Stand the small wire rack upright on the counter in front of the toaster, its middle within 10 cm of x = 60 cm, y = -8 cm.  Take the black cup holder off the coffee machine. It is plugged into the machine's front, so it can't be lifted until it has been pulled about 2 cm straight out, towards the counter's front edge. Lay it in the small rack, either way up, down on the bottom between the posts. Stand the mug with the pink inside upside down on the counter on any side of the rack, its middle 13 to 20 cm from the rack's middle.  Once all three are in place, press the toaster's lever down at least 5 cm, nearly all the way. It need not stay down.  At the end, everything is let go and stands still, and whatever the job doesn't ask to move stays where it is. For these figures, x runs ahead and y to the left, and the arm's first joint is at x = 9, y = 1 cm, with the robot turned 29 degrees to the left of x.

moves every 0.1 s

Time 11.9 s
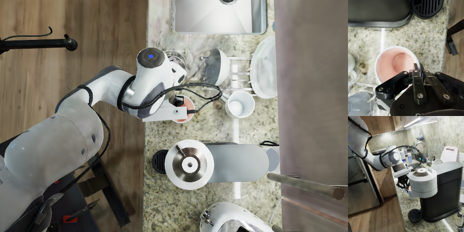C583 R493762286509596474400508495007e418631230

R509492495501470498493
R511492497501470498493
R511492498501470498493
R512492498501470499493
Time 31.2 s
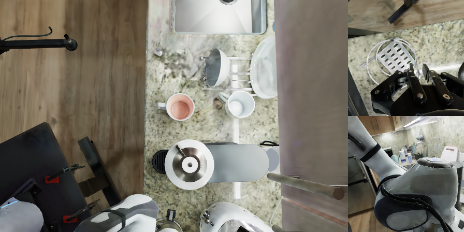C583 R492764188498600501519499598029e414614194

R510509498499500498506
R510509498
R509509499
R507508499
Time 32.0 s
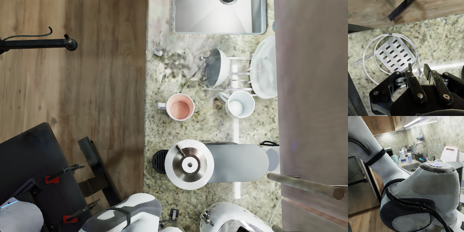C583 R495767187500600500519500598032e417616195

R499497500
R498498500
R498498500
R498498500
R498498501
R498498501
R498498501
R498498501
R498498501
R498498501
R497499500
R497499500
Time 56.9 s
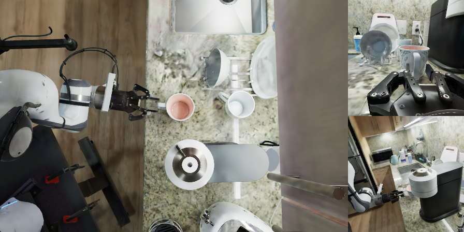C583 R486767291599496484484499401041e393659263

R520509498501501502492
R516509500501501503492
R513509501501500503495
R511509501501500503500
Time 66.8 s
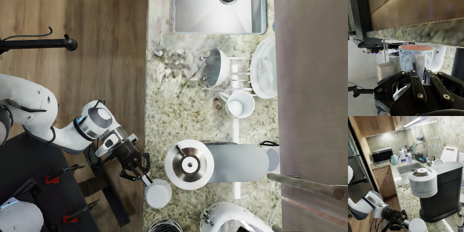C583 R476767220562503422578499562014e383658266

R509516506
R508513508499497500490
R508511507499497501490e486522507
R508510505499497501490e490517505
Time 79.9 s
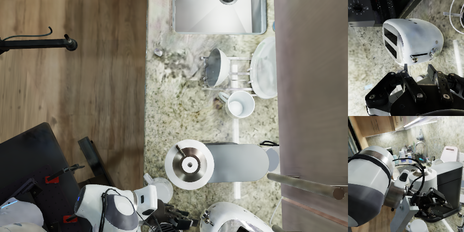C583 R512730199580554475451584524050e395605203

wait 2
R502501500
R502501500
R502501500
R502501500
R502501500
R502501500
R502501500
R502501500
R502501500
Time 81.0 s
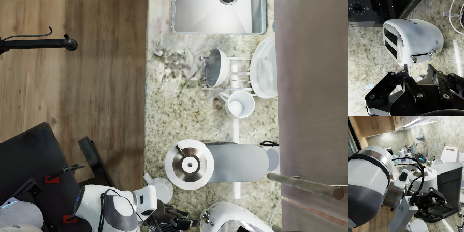C583 R512730199580554475451584524050e395605202

R502501500
hold
hold
hold
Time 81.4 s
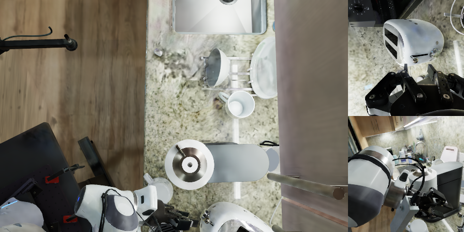C583 R512730199581554475451584524050e395605202

hold
hold
hold
hold
hold
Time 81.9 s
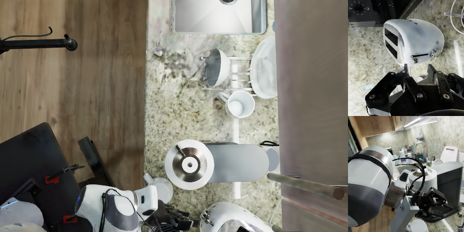C583 R513730199581553475452584524050e395605203

hold
hold
hold
hold
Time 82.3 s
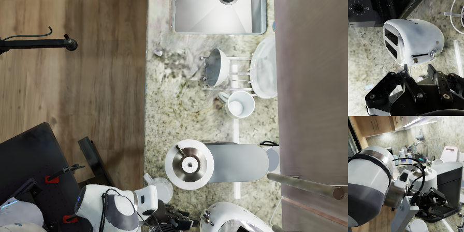C583 R513730199581553475452584524050e395605203

hold
hold
hold
hold
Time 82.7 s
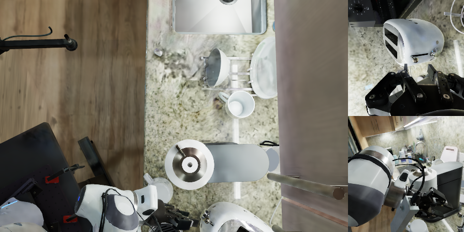C583 R513730199581553475452584524050e395605203

hold
hold
hold
hold
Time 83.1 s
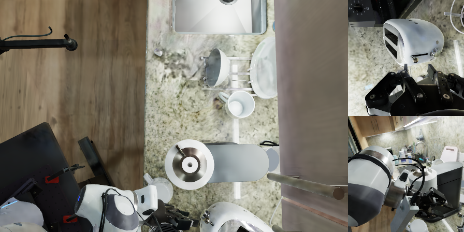C583 R513730199581553475452584524050e395605203

done
